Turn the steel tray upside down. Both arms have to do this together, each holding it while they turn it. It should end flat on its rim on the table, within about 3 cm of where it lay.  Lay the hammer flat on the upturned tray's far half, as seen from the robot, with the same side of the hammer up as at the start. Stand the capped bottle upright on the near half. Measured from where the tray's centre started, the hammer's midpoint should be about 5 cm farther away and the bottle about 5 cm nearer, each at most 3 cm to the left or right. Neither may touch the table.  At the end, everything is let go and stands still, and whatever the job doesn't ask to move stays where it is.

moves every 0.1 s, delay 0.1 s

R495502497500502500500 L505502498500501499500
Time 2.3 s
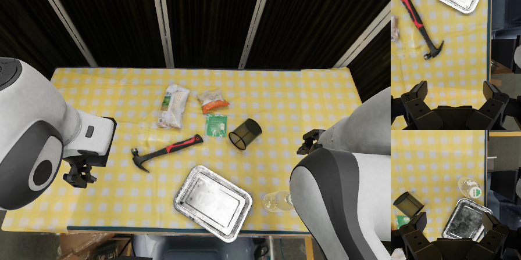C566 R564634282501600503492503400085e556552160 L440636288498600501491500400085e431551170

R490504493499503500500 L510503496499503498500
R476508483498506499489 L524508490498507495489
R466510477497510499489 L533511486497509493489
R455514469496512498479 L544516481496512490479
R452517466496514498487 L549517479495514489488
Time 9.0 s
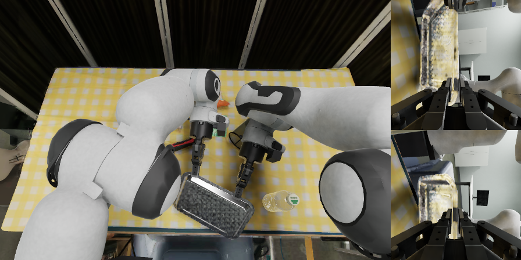C566 R533678276464524410490403478010e567571259 L502678293486523404487403478012e468594274

R510526520503499497490 L509526520504500499488
R507521513505499496524 L506521514506500498523
R505516509507500495524 L504516510508500497523
R504519506510500494523 L503519507510500496523
R504524505511500495515 L502522506511501495515
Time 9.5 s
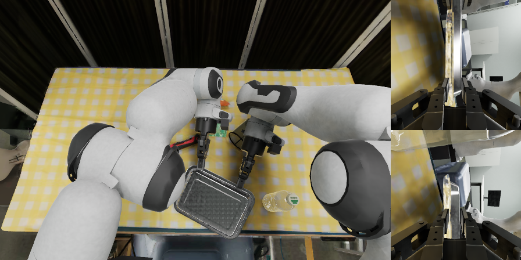C566 R537688283466536413483407468028e568575263 L506689300488535407482407467029e469601276

R504529504512500494507 L500526505511500495506
R503526503511500494500 L499524503511500495500
R502521501511499494500 L498519502511500495500
R501518500510499495500 L498517501510500495500
R501515499508500496500 L498512500508500496500
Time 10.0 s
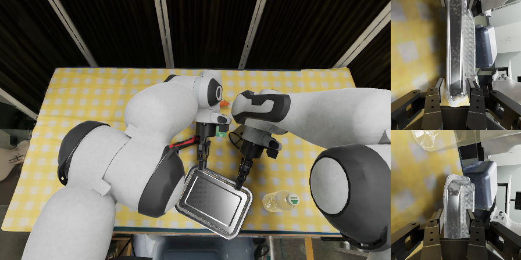C566 R538701285471556422475417450035e566572260 L507701302493554416473418450035e469594274

R502511499506501496500 L498509500507500497500
R504505504506500497500 L500503504506500498500
R505502507506499497500 L502500507506500498500
R506500509505500497500 L503499510505500498500
R506501509504500497500 L502500510505500498500
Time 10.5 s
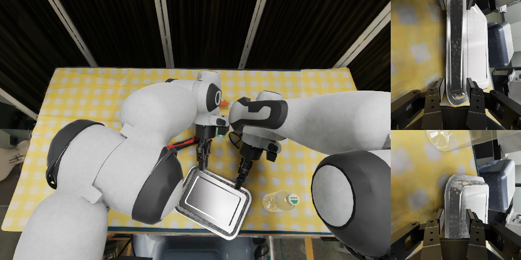C566 R539703288474566429470425441035e564569258 L508703305496563422469425441035e469590271

R504502505503500498500 L501500506503500499500
R502502501 L499499502
L498499499
R501501499 L498499500
L498499500
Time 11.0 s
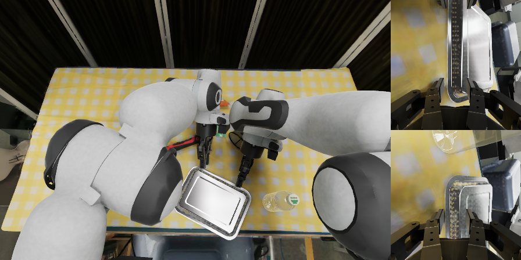C566 R540704289475568431469427440035e564568257 L509704306497565424468427439035e469589271

L498499500
L498499500
L498499500
L498499500
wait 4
R500493500502500500500 L500495501503498501500
R500486500504500499500 L499491501505496502500
R500466500510500497500 L493481502512490504505
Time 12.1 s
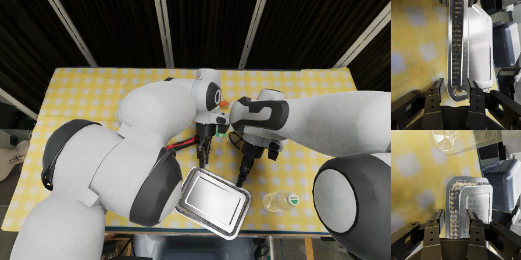C566 R541701290476570433468429437035e563564251 L508702307497568427471429436035e467583268

R499453500514500495500 L488477504517486505505
R499438498517500494509 L478479506521484505508
R500434496518499494509 L473485507521483506500
R505435495519499494510 L469496510521483507508
R508437493519500493500 L468498511520484507505
